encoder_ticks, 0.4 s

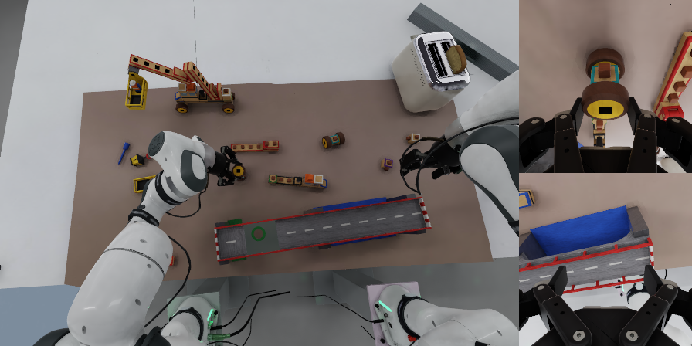R joints 16 -7 -8 -106 3 85 18, 450 -319 277, -25 4 -97, -15 -99 0, 87. L joints -13 8 -2 -124 -41 128 -68, 536 200 76, -3 -54 -84, 99 -11 3, 51. Camera 324 140 934, 23 -2 -97, -5 -100 1
2225,1973,1956,847,2086,3015,2251,87,1903,2136,2024,642,1577,3503,1280,51

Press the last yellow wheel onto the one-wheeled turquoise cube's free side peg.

2225,1973,1956,847,2086,3015,2251,88,1895,2107,2006,644,1580,3525,1384,12
